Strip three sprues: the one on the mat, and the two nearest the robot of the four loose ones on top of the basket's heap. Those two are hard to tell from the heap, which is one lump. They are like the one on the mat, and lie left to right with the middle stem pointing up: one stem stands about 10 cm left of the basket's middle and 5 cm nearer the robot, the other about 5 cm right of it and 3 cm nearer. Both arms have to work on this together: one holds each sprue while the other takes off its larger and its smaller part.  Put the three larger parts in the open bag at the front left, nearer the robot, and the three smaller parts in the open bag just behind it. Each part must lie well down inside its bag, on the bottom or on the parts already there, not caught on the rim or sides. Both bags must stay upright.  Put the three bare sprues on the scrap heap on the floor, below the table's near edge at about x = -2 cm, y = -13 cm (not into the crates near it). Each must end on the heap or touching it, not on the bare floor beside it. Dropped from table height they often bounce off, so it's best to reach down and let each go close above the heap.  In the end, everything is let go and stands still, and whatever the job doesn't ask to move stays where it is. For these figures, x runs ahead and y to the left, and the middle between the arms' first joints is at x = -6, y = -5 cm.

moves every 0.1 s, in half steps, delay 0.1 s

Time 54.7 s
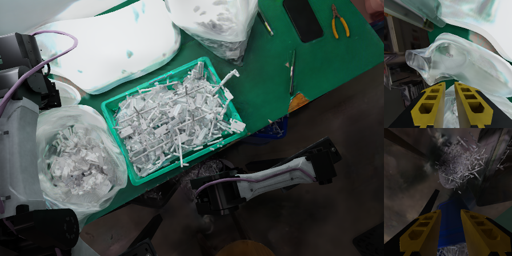C581 R538774243502600499416502554034 L397653296445582512582551525015

R484408493497508505500 L535444469519516478500
R488408492496506503500 L532444472521516478500
R495408493498506500500 L528442475521516478500
R495408493498506500500 L528444473521516478500
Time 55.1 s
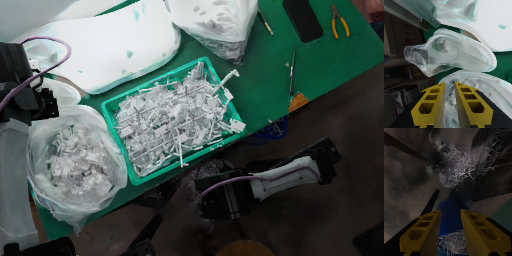C581 R536759242500600498417501556034 L402647290454587520588542522015

R497408494498508500500 L527444471520516476500
R499408496498508498500 L529446469518516476500
R503408495499508496500 L531446466518516476500
R505408495499506496500 L534450464516518477500
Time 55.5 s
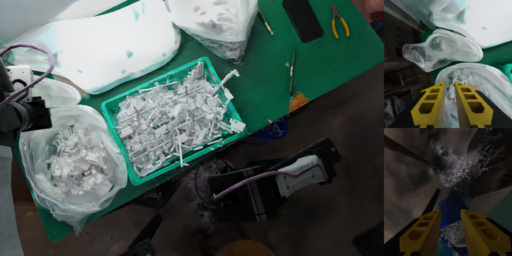C581 R535744242498600497418500558034 L405640284464589528593531520015

R508408497499506496500 L536452461514518477500
R512408498499506494500 L536450461514518477500
R516410499499506492500 L536450461514518477500
R514410498499508492500 L538452461514518475500
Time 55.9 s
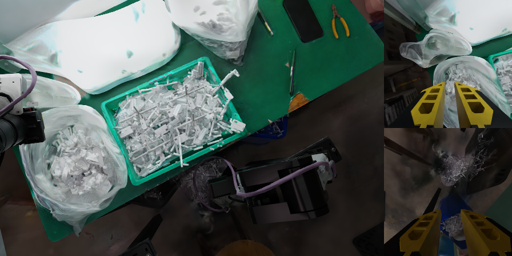C581 R534729241497600496419500559034 L409633278475590535596521516015

R518410499501508492500 L539452459514518475500
R524410500500508490500 L539452459516520475500
R525408502500506490500 L541452458516520475500
R520408500500506490500 L538456465514518477500
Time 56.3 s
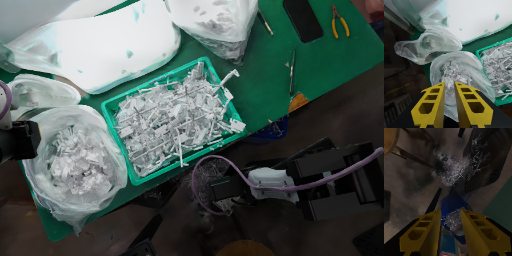C581 R534715241496600495420500561034 L413627272486590541599510511015

R514406498501506492500 L536462471513516480500
R512404498501506492500 L527472483510514486500
R514404498501506492500 L519478493508510490500
R516404497499506492500 L514478498509508494500
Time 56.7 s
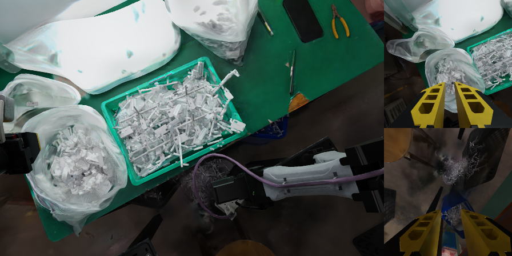C581 R534700241497600495421501562034 L416624267496590543600502507015

R516404497499506492500 L510478500510506496500
R516402497499506494500 L508478501510506496500
R514400498499506494500 L507478503510504498500
R512398500499506494500 L506478501510504498500
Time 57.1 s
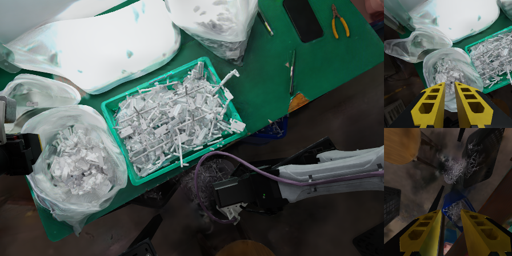C581 R535686240498600494422502563034 L417624267498590544600500505015

R511398502499506494500 L504480501508502501500
R507400507499506496500 L501486504506502501500
R504402511499506496500 L499492504
R498404523499508496500 L497498505
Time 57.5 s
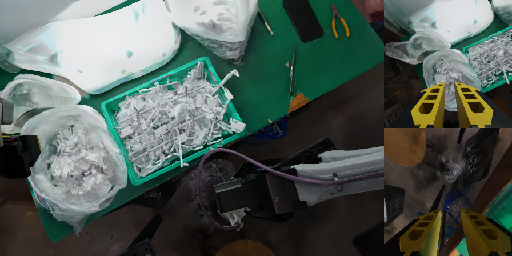C581 R534672240499600493423503564034 L418621267499588547600499504015

R489408532499506496500 L497500505
R481418542 L497500505
R478428549499500496500 L497502505
R471444554 L497502505
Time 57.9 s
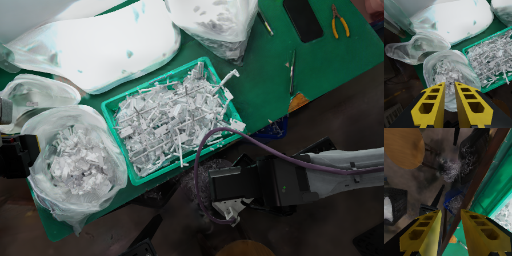C581 R530658246498600493427503568034 L418621267499588547600499503015

R466452559497496496500 L498504502
R458464562 L498504502
R454472563498494498500 L498504502
R452482563498494500500 L498504500
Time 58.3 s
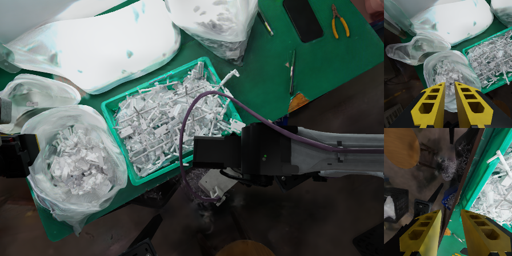C581 R523652257500600493429506570034 L418621267499588548600499503015

R450486562498494502500 L498504500
R448490564498494502500 L498504500
R446490564499494504500 L498504500
R444490565499494504500 L500504500
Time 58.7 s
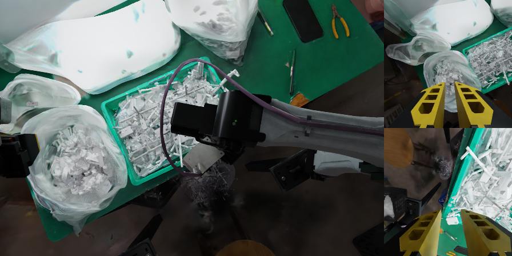C581 R514652268501600492430507571034 L418621267499588548600499503015

R446490564499494504500 L500504500
R465490543498494502500 L500504500
R470490536498494502500 L498504500
R475490531 L500504500
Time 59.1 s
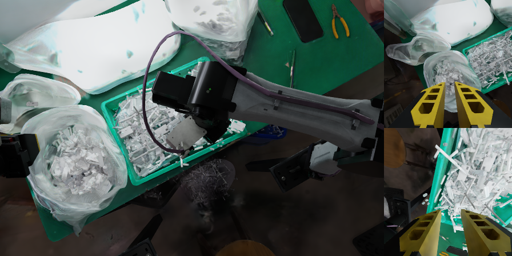C581 R506653278500600492429506571034 L418621267499588548600499503015

R469490534 L500504500
R477492528 L500504500
R483492521 L500504500
R487490517
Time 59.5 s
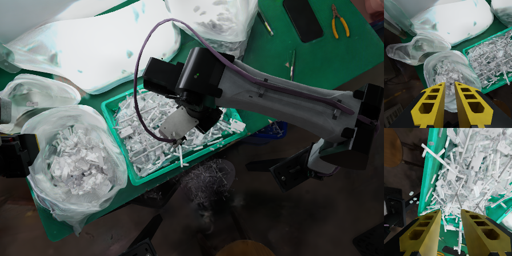C581 R502653283500600492429506570034 L418621267499588548600500503015

R487490517
R487492517
R488492514
R488492514
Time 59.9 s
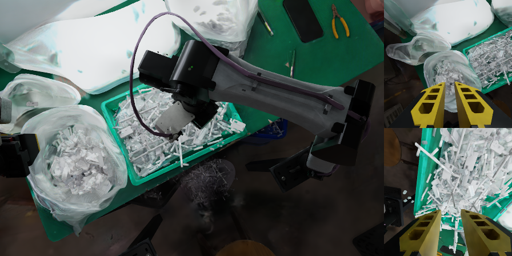C581 R500653286500600492428506569034 L418621267499588548600500504015

R488492514
R492492510
R495492505
R498492502
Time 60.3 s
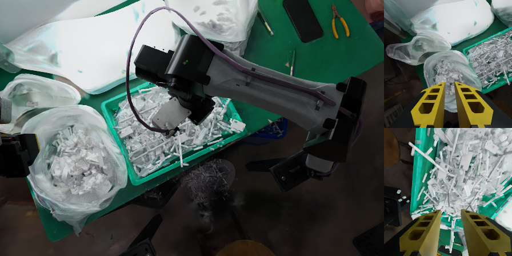C581 R498653288500600492428506569034 L418621267499588548600500504015

R500490500
R498490500
R498494500
hold
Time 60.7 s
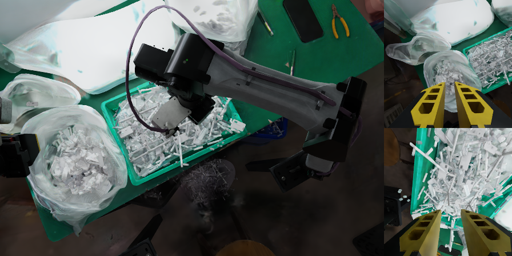C581 R498652288500600492428506569034 L418621267499588548600500504015

hold
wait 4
R502518498500502498500
R503536495
R503554493
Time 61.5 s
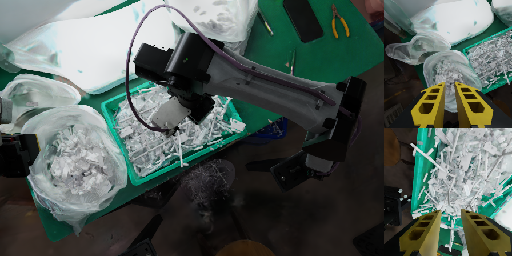C581 R498653288500600491428507569034 L418621267499588547600500504015

R503556493
R497542494502502502500
R491528497505502505500
R493520497505502505500
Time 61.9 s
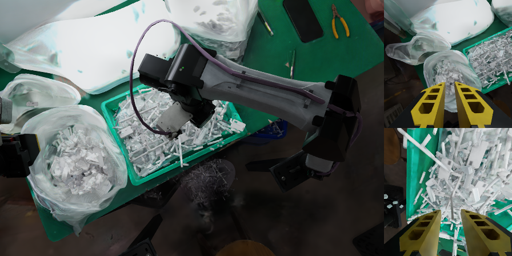C581 R500661287504599489428510569034 L418621267499588547600500504015

R498520498505502503500
R500518498
R499516496
R499516496
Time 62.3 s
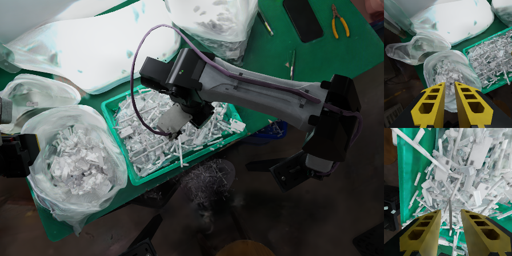C581 R500665287504599490428510569034 L418621267499588547600500504015

R499516496
R499510496
R499504496
R499500496
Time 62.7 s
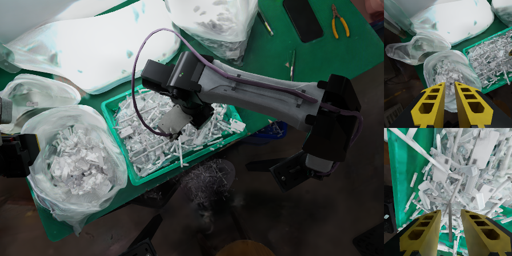C581 R500667287504599490428510569034 L418621267499588547600500504015

R501500496
R501500496
R501496496
R500492498
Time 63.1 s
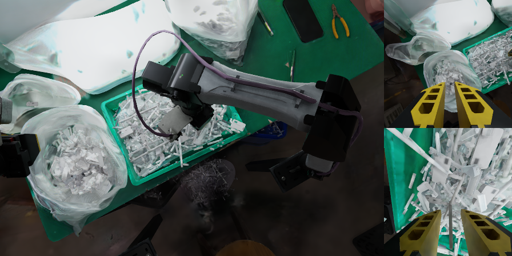C581 R500669287504599490429510569034 L418621267499588547600500504015

R500490500
R500492502
hold
hold
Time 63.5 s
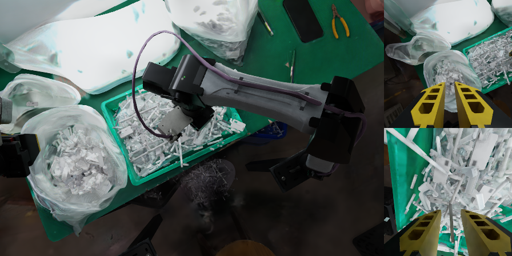C581 R500667287502600491429508570034 L418621267499588547600500504015

hold
hold
R500502500498500498466 L500500500500500500524
R500502500500500498466 L500500500500500500524
R500502500500500498486 L500500500500500500514
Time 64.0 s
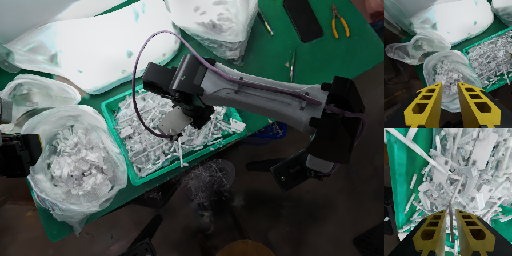C581 R500667287502600492429508570009 L418621267499588547600500504032

hold
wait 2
R502476498495502505497
R503452495490502510497
R495428493483510519497
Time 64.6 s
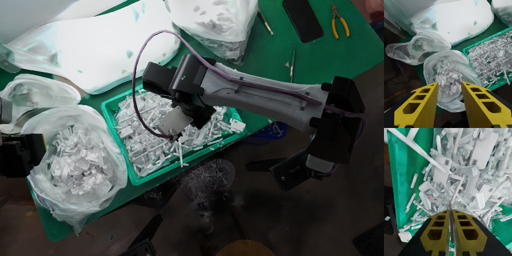C581 R500666287502600491429508570004 L418621267499588547600500504039

R487408486479518528497
R479404485476528535497
R474408480474532537497
R468424477472536537497
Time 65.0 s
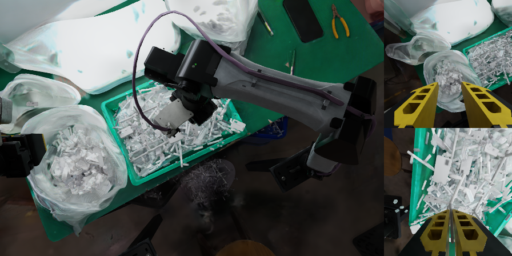C581 R498656286490598484434505575004 L418621267499588547600500504039

R461434476472538537497
R456444479473540541497
R454450480473540541497
R454458482473540543497
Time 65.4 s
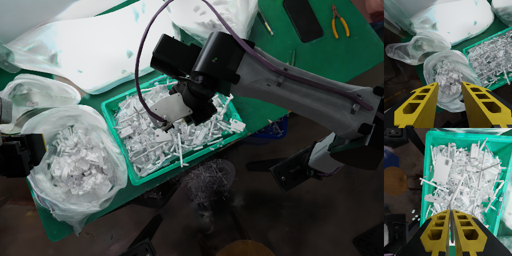C581 R494647282472593477447505585004 L418621267499588547600500504039

R447460485473540543497
R445462487475540545497
R441460490476540547497
R439460490476540549497
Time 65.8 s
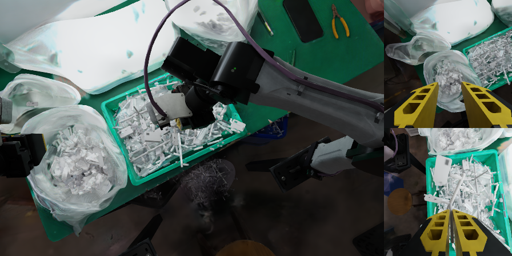C581 R490645279455585474464509593004 L418621267499588547600500504039

R437456491476540551497
R435454489477538553497
R435452487479538554497
R435448489479538554497 L516494501502504498500
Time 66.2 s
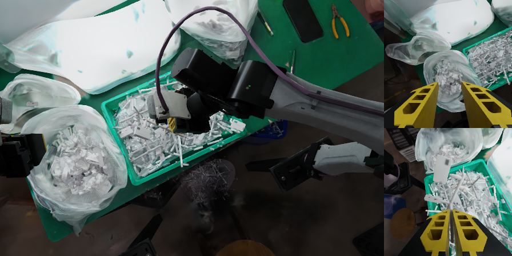C581 R485644277437574477482515597004 L418621267499588547600500504039

R435446491481538554497 L535488502503508493500
R437442499481540556497 L551482503505512491500
R438440503483542556497 L565476503504514489500
R440438504483544556497 L571470498506516487500
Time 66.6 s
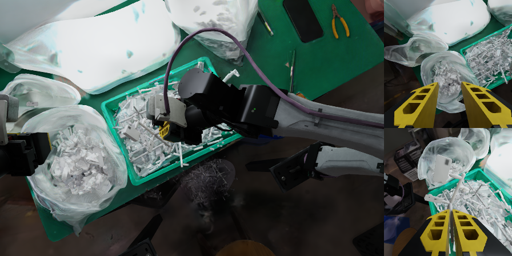C581 R480644273423561482497524597004 L421621268502588548600499500039

R440432504484544558497 L570462496508514486500
R444428506484546560497 L570456496510514486500
R448426507484546560497 L572452493510514488500
R449424509484546560497 L574452491510514488500
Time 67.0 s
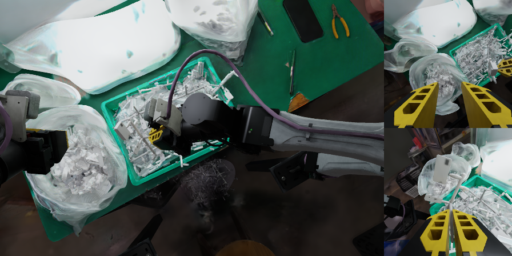C581 R473644270412547494510532594004 L431620270510587548599494491039

R451426509482548560497 L573452489510514486500
R451434511482548558497 L571450490510514486500
R457444512481548554497 L569448488512514486500
R466446516482542550497 L571450490512514486500
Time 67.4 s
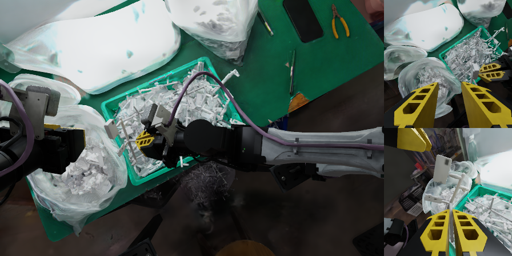C581 R466639267405530508520543588004 L441617271517586548598490483039

R477446518486536545497 L571454490510514486500
R487450520490526536497 L566466496510512486500
R495456519495518527497 L562478505510510488500
R499464516498512521497 L545496512508506490500
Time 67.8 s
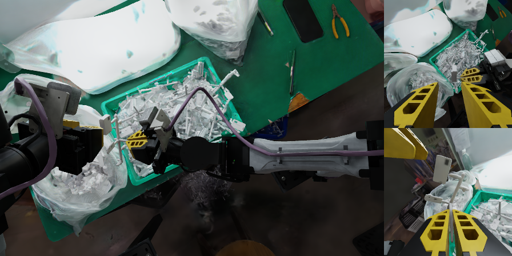C581 R462637267404518520527551582004 L451614272525584548596486475039

R500470512499508518497 L531508517507502493500
R499472508501506516497 L519508517507500493500
R499474506501504516497 L513496514509498494500
R501478504500504514497 L512494512510500496500
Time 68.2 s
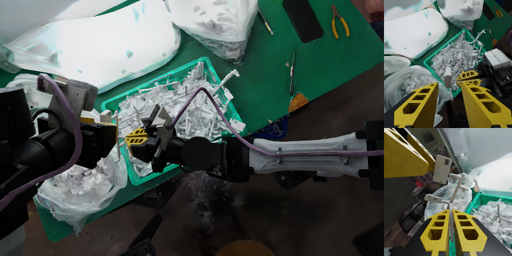C581 R462635269404515523527552581004 L455618274528583548595484473039

R500486502500502510497 L512494510508500497500
R500490502501502506497 L512496510508500497500
R498494500 L510496508508500497500
L508500511506500497500
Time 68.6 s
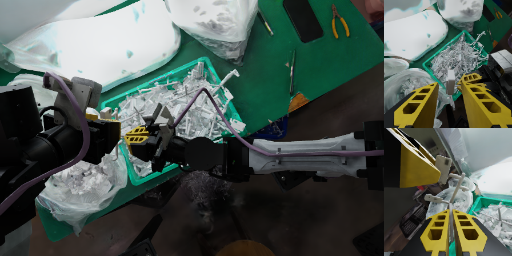C581 R462633269404511524526553580004 L457620276528583549595484473039

L508498509506500497500
L507494507506500497500
L507494505
L506492501
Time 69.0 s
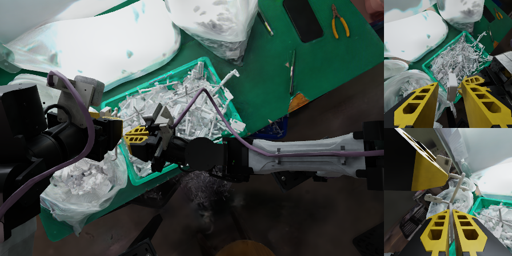C581 R462633269404510525526554580004 L457621277528582549595484473039

L506490501
L506492499
L506492499
L504492499
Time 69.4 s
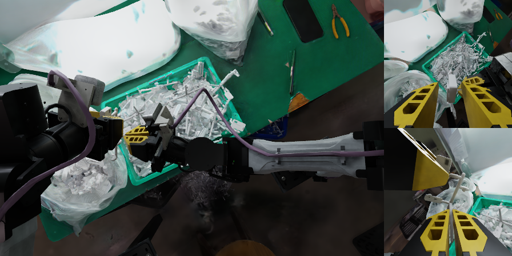C581 R462633269404510525526554580004 L457621278529582550595484473039

L504492497
L504492497
L504494497
L502494498
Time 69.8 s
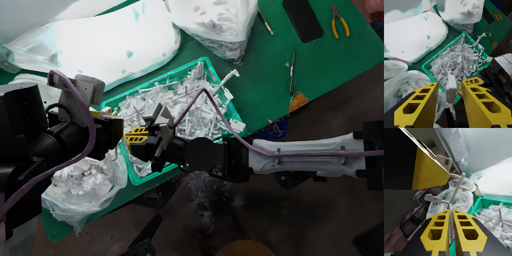C581 R462633269404510525526554580004 L457621278529582550595483473039

L502494498
L502494498
L500496498
hold
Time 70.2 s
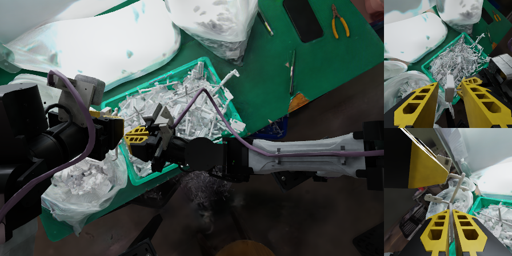C581 R462633269404511525526553580004 L458621278529581550595483473039

hold
hold
hold
L500500500500500500460
L500500500500500500460
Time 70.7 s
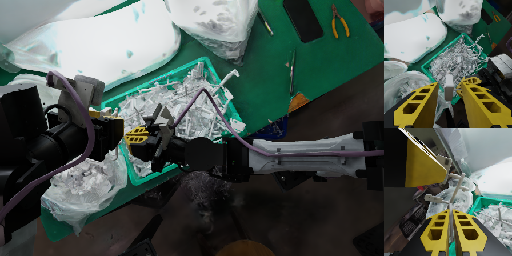C581 R462633269404511525526553580004 L458620277530581551595483472029

L500500500500500500481
L504500499500500498490
L504500499500500498490
L504500499500500498490
L501492494
L498484488
L495478483
L492470479
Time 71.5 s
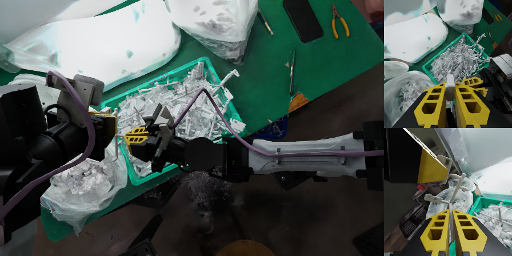C581 R462633269404511524526553580004 L457620278528581551595484473011

L486454468500500498490
R501500504 L479442459500498500490
R504508510 L456464459492490503490
R508522511499504492497 L434490461485482509490
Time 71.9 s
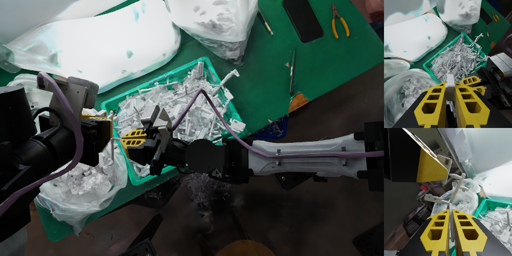C581 R461629267402506521521554581004 L456616275529582550595483472011

R509530517498506490497 L415518466480474514490
R509522515499506494497 L403538470475468519490
R503502504 L408552474471470521490
R499490494499498506497 L409562477469470522490
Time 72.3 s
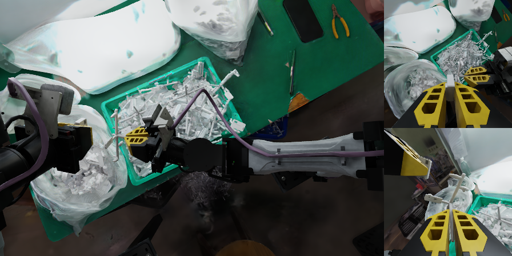C581 R462634269404512525528552581004 L446617271522585548597484484011

R497486492499496506497 L409576479467470520490
R497488492499496506497 L410584483465470520490
R497488494499496506497 L416594486465472518490
R499488494499496504497 L421596490466474516490
